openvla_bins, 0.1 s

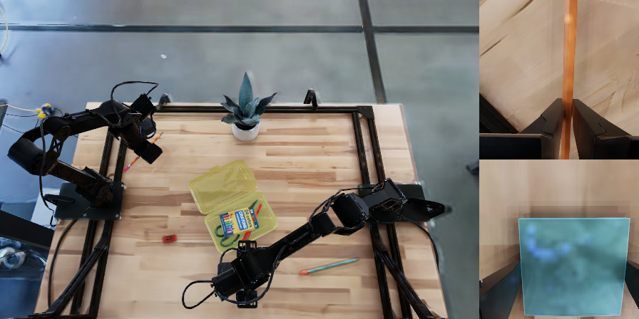R 16 351 958, -11 41 91, 1 -91 41, 75. L -341 -27 1105, 1 43 90, 80 54 -26, 7. Camera 1042, -1 -42 -91

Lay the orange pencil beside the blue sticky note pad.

129 129 130 128 128 128 191 128 128 128 128 128 128 0
